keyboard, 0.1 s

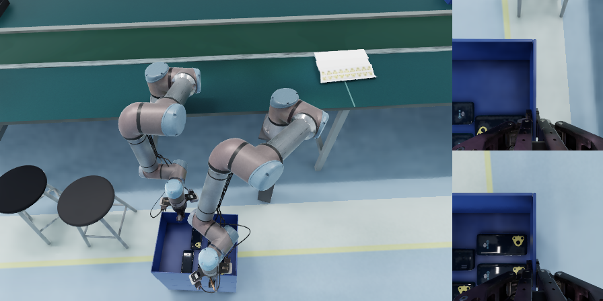R -86 1459 295, 1 100 -1, -5 -1 -100, 6. L -254 1460 599, 1 100 -1, 5 1 100, 6. Camera 1144, -2 82 57, 100 2 0

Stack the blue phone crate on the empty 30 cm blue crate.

R> x6 L> x6
